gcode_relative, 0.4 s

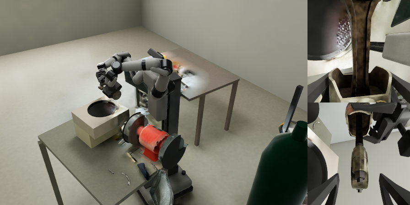R 425 -58 370, 29 95 -10, 24 3 97, 56. L 403 79 362, -29 -40 -87, -90 -20 39, 67. Base. Camera 910 1511 1316, -40 -72 -56, -87 49 0

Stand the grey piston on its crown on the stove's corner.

T1 G91 G1 X5.8 Y26.5 Z-8.4 A-0.6 B0.8 C0.7 S53.4
T2 G91 G1 X-0.7 Y-2.0 Z2.8 A-0.2 B-0.3 C-0.2 S25.7
M100 (base) 0.0 0.0 0.1
